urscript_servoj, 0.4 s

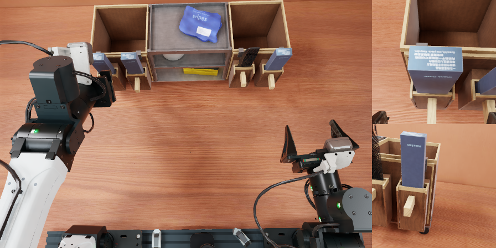R joints 0 1 0 -1 -5 -5, 244 -238 199, 100 8 -3, 8 -99 9, 94. L joints -3 69 52 -20 -1 -4, 368 235 232, 80 -2 -61, 1 -100 4, 61. Camera 65 27 783, 32 1 -95, -1 -100 -2
servoj([0.0015, 0.0183, -0.0011, -0.0140, -0.0853, -0.0897]) # right
rq_move(0) # right
servoj([-0.0592, 1.2072, 0.8992, -0.3511, -0.0180, -0.0698]) # left
rq_move(90) # left

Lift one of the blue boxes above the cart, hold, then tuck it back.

servoj([-0.0663, 1.2170, 0.9263, -0.3502, -0.0346, -0.0596]) # left
rq_move(93) # left
